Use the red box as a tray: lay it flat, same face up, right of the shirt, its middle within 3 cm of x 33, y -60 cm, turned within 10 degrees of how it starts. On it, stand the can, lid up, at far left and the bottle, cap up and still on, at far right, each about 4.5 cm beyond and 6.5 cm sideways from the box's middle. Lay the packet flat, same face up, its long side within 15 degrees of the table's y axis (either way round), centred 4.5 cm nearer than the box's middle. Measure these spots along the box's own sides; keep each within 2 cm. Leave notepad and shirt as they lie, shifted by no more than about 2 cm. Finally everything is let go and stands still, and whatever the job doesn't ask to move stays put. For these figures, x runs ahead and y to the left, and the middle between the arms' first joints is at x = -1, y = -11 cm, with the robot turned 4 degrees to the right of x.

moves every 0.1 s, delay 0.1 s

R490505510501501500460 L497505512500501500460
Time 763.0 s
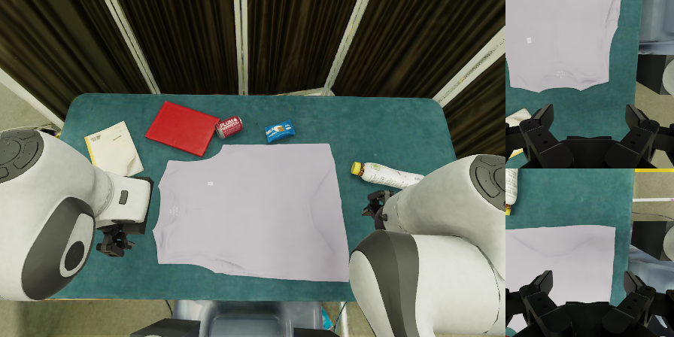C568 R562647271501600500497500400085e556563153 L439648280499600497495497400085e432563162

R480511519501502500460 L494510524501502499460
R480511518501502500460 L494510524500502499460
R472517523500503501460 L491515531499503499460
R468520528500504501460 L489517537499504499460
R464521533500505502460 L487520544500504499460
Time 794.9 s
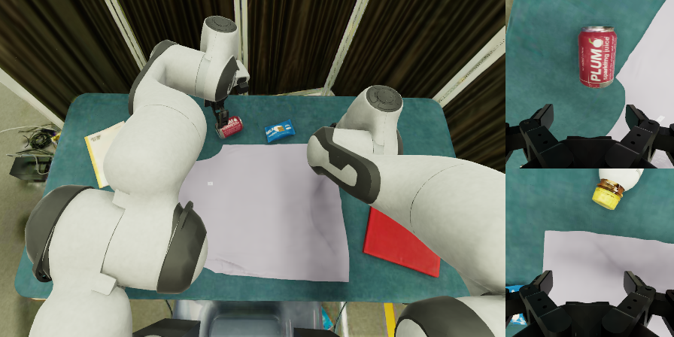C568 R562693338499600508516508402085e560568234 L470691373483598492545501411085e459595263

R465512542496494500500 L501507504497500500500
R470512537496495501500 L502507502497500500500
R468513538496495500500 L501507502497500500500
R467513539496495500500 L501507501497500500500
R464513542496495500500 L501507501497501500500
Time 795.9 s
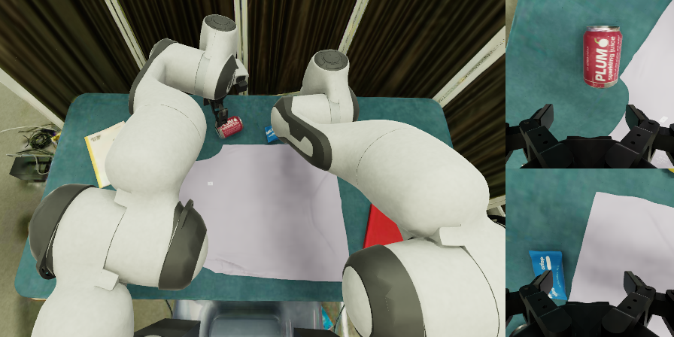C568 R541694358501600503528503404085e553581248 L470691374483598492545501411085e459596264

R476513529497497501500 L501507501497501499500
R480513526497497501500 L502506502497501499500
R484513523497498501500 L502505502
R486512521497498501500 L503503502
R486512518497498502500 L503501501
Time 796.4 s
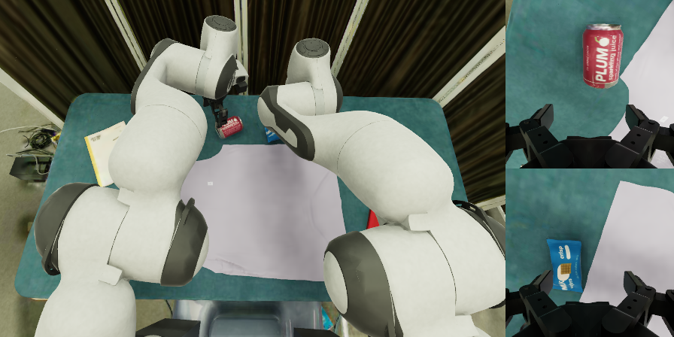C568 R534694365502600502532501405085e550588253 L469693374482598490546500411085e459598265

R486511517498498502500 L503499500
R486511516498498502500 L503499500
R487511515498498502500 L502499500
R487511514497498502500
R490511512498498502500
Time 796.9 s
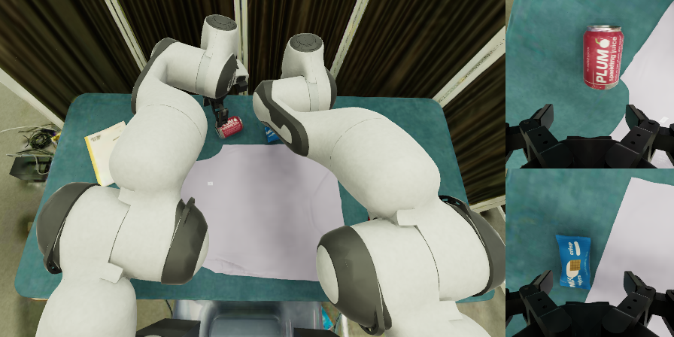C568 R531694369502600502533501406085e549591256 L470692375483598490546499411085e459599266

R492511510
R493511508
R494511507
R494510506
R494510506
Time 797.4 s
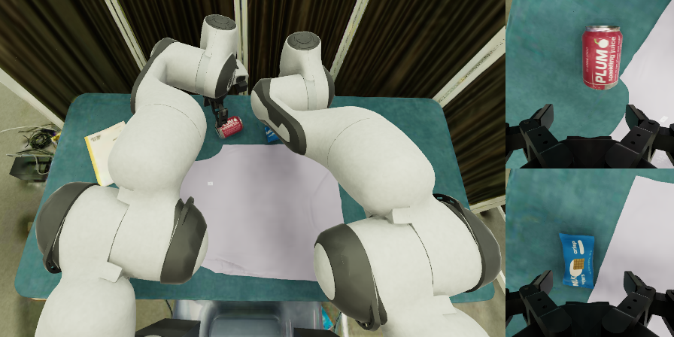C568 R531695370502600502534501406085e549593257 L470693375483598490545498411085e458599266

R494510506
R494510506
R494510506
R494510506498499502500
R495509506
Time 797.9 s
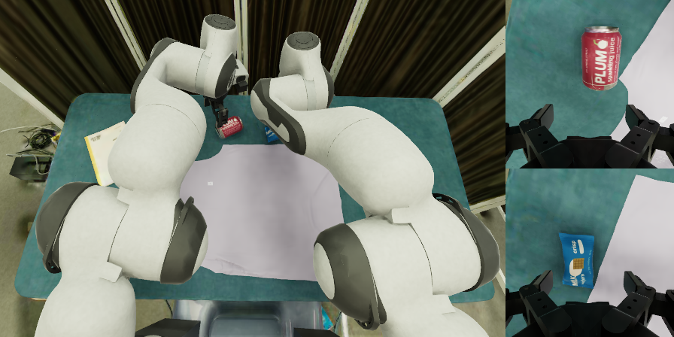C568 R530695370502600501534500406085e549593257 L470693375484598490545498411085e458599266

R497506507
R499501507
R499498506
R499497506
R499497505
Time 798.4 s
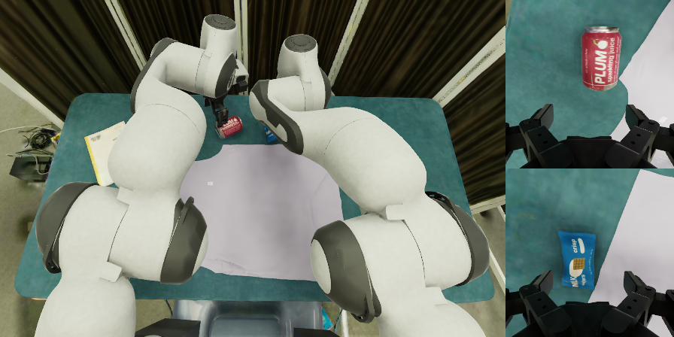C568 R529698370502600500534499406085e548595258 L470693375484598490545498411085e458599266

R499498505
R499498504
R499498504
R499498504
R499498504
R499498504
R499499504
R500500504
R500501502
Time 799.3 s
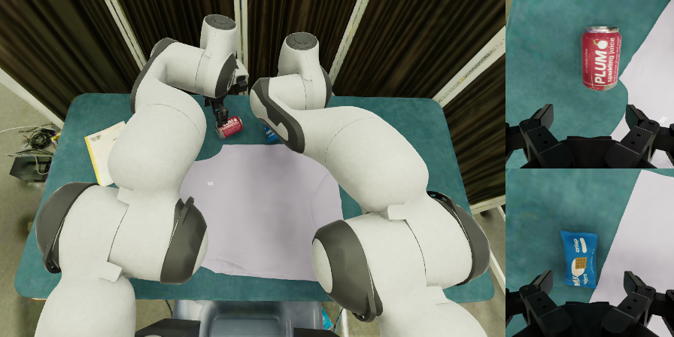C568 R529697371501600500534500406085e549596259 L470693375484598490545498411085e458599266

hold
hold
hold
hold
hold
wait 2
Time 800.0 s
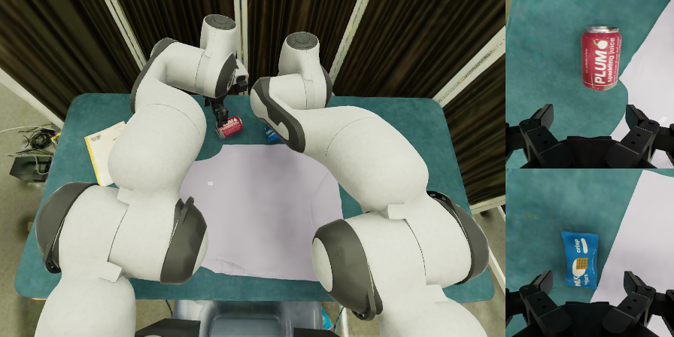C568 R529697371501600500534500406085e549596259 L470693375484598490545498411085e458599266

R497510504
R493521507
R493532507
R493537507500501500500
R495535508
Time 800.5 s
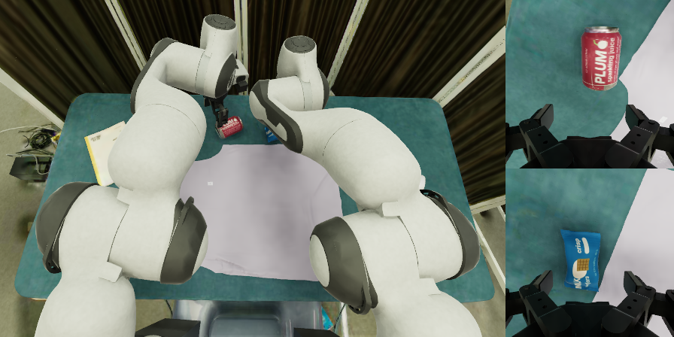C568 R528702371500600499535499406085e549599261 L470693375484598490545498411085e458599266

R495529509
R495520510503501499500
R495514509503501499500
R496511508503501499500
R497510508503501499500
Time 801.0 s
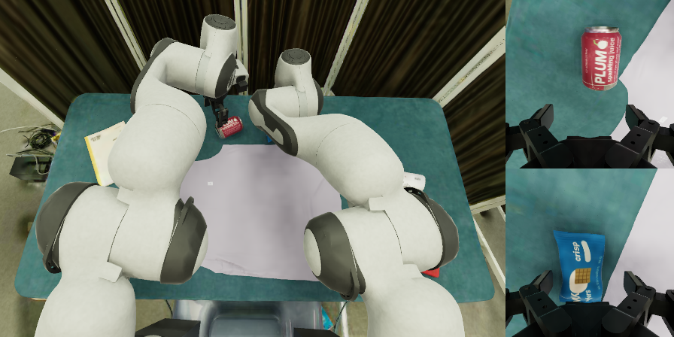C568 R528713372500600497535497406085e548606264 L470693375484598490545498411085e458599266

R497510507503501499500
R497511507504501499500
R497511507504501499500
R498510506503501499500
R498507505503501499500
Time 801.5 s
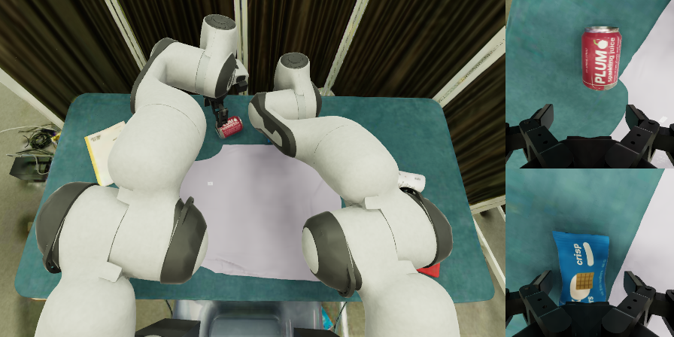C568 R527716372500600497535497406085e548609265 L470693375484598490545498411085e458599266

R498504506503501499500
R498502506503501499500
R498500506503501499500
R498500506503501499500
R498500505503501499500
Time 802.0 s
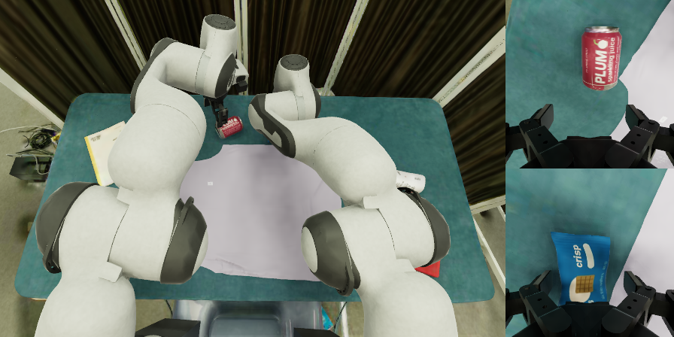C568 R527717372500600497535497406085e548609265 L470693375484598490545498411085e458599266

R498501505503501499500
R498501505503501499500
R498501505503501499500
R498501505503501499500
R498501505503501499500
R499501504503501499500
R500501502
hold
R502500499
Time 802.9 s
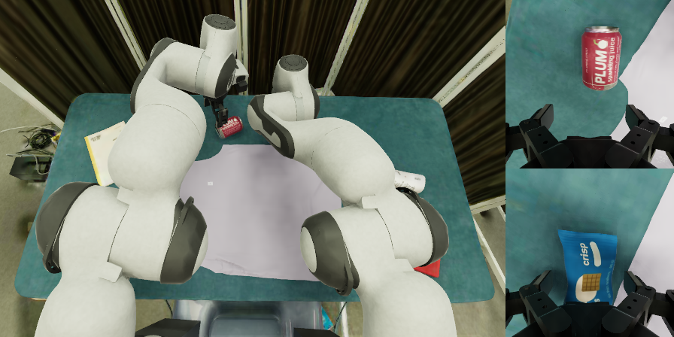C568 R526717374499600499535500406085e548610265 L470693375484598490545498411085e458599266

R503500499
R503500499
R503500498
R503500498
R503500498
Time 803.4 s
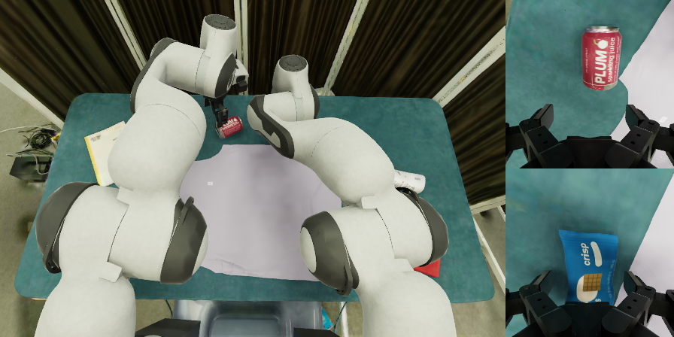C568 R526717374499600500535500406085e547610265 L470693375484598490545498411085e458599266

R503500498
R503500498
R502500498
R501500497
R501500497
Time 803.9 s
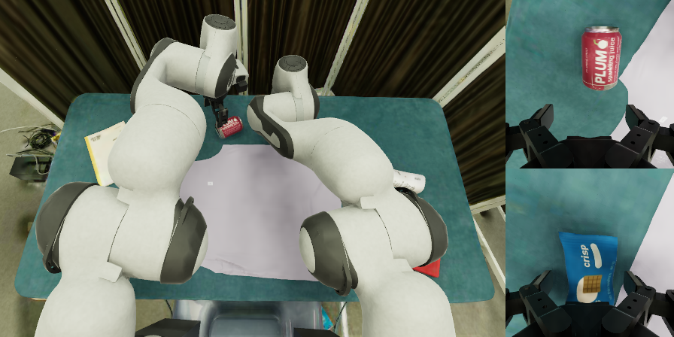C568 R527717374500600500534500406085e547610265 L470693375484598490545498411085e458599266

R501500497
R501499498
R501499498
R501498498
R501498498
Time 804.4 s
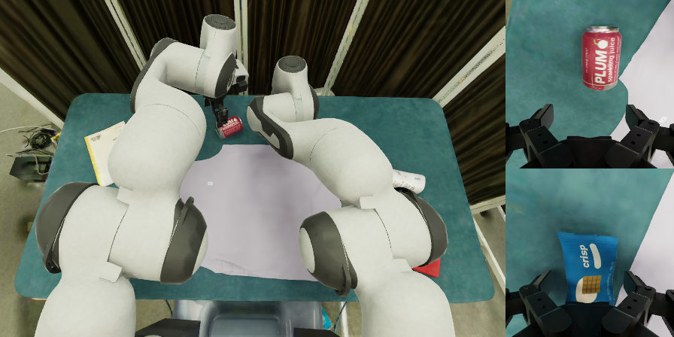C568 R527718374500600500534500406085e547610265 L470693375484598490545498411085e458599266

R501498498
R500498498
R500498498
R500498498
R500498498
R500498498
R500498498
R500498498499500500460
